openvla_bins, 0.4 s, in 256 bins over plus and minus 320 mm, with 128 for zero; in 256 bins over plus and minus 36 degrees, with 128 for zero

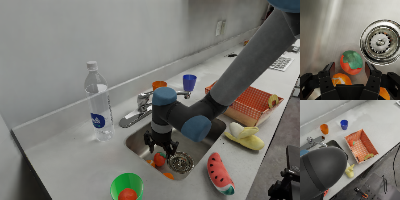R 40 217 706, -2 80 60, 90 27 -34, 59. Camera 457, -1 -86 -51

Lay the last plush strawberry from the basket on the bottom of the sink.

128 124 125 128 128 128 178
